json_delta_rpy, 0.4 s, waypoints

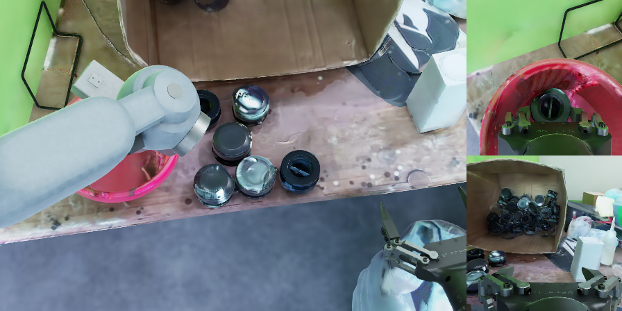R 421 -219 151, 95 12 -28, 13 -99 0, 103. L 589 215 24, 28 38 -88, 81 -59 0, 60. Camera 117 51 967, 42 -4 -90, -9 -100 0

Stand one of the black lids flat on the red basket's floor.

{"left": {"position": {"x": -1.2, "y": 0.6, "z": -1.2}, "rotation": {"roll": 0.2, "pitch": 0.1, "yaw": -0.2}, "grip": 0.47}}
